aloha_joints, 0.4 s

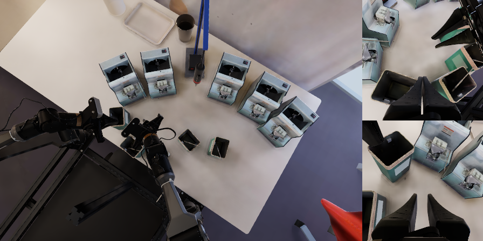R joints 60 88 -56 12 23 -37, 204 56 166, 29 58 -76, 96 -16 24, 14. L joints -29 36 -26 -22 42 13, 145 151 186, 46 -53 -71, -58 -79 21, 0. Camera 171 -138 989, 15 9 -98, 55 -84 1
[-0.512, 0.628, -0.450, -0.390, 0.737, 0.227, 0.00, 1.050, 1.538, -0.983, 0.217, 0.405, -0.650, 0.14]

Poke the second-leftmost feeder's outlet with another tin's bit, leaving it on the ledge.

[-0.875, 0.691, -0.385, -0.145, 0.499, -0.136, 0.00, 0.998, 1.441, -1.018, 0.395, 0.810, -1.013, 0.15]
